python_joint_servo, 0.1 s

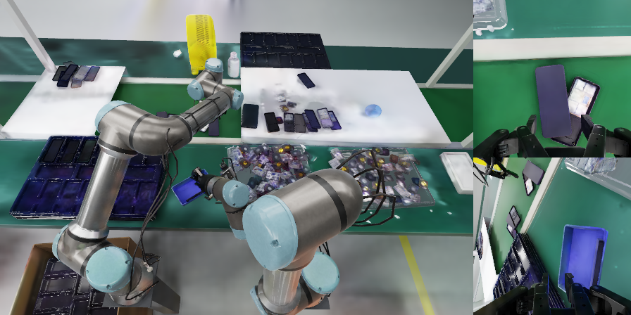R joints 118 -79 145 -203 -78 -101, 350 101 133, 52 52 -67, -48 -47 -74, 26. L joints 61 -40 58 -107 -87 -26, 765 63 54, 0 7 -100, 3 100 7, 67. Camera -161 -42 1039, 57 -2 -82, 1 -100 3
right.servo_j([2.066, -1.373, 2.529, -3.543, -1.358, -1.762])
right.gripper.move(0.026)
left.servo_j([1.073, -0.690, 1.017, -1.863, -1.513, -0.462])
left.gripper.move(0.067)

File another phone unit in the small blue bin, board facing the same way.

left.servo_j([1.064, -0.653, 0.978, -1.885, -1.464, -0.536])
